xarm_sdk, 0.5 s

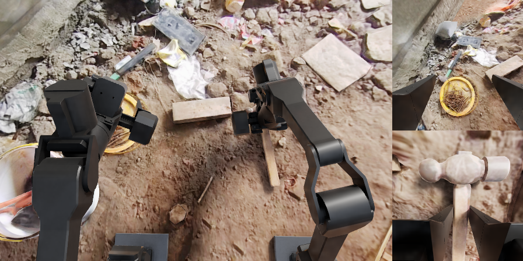R 362 -123 25, 0 2 -100, 14 -99 -2, 19. L 351 212 294, 76 1 -65, -28 -90 -34, 86. Camera 126 4 836, 27 8 -96, 2 -100 -7
right.set_servo_cartesian([362.2, -122.8, 24.7, -178.8, 0.0, 8.1])
right.set_gripper_position(184)
left.set_servo_cartesian([350.6, 212.5, 294.0, -152.2, -42.9, -36.8])
left.set_gripper_position(850)

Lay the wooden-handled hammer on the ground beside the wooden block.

right.set_servo_cartesian([363.0, -122.6, 20.9, -178.8, -0.3, 8.1])
right.set_gripper_position(431)
left.set_servo_cartesian([350.8, 212.2, 294.6, -132.4, -17.0, -73.7])
